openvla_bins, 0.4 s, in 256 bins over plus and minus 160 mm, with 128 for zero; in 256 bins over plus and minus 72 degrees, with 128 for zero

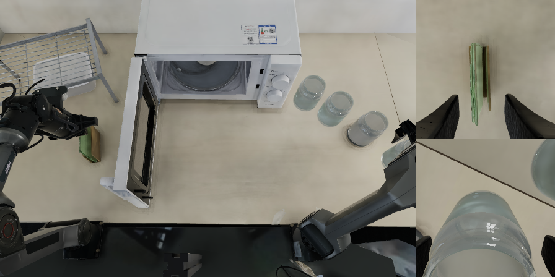R 573 50 825, 3 39 92, 42 83 -36, 99. L -360 -20 788, -1 18 98, 99 -14 4, 41. Camera 866, -2 -38 -93

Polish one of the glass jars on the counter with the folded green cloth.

128 128 128 127 128 128 232 128 128 128 128 128 128 102
